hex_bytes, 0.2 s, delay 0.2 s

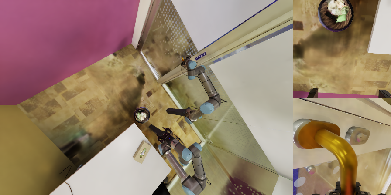R 771 897 566, 33 75 57, -43 66 -61, 20. L 393 833 -257, -30 89 35, -76 0 -66, 88. Camera 1909, 29 95 9, 96 -29 0

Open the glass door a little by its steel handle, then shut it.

84279C8537FE7E57E1FFE963A3F8AF7E08D5790000
